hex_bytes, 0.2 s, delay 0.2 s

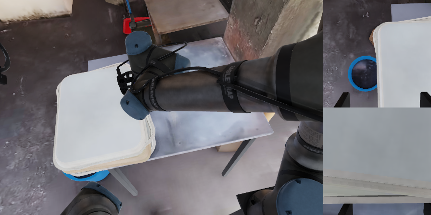R -100 634 470, -6 100 5, -33 -7 94, 88. L -434 307 300, -7 89 46, 99 -1 17, 88. Camera 723, -6 82 57, 100 7 0

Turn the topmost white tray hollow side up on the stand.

8238077E97EF7E6802000800800800800800800000
